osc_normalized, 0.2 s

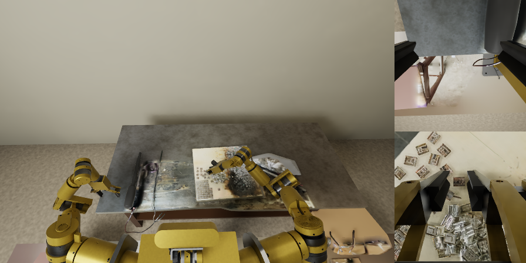R 547 -130 60, 36 33 -87, 68 -74 0, 23. L 345 482 129, 0 0 -100, -4 -100 0, 91. Camera -122 -19 1255, 65 -2 -76, -3 -100 1

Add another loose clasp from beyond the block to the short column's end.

[-0.004, -0.003, -0.005, 0.000, 0.000, 0.000, 0.45, 0.000, 0.000, 0.000, 0.000, 0.000, 0.000, -1.00]
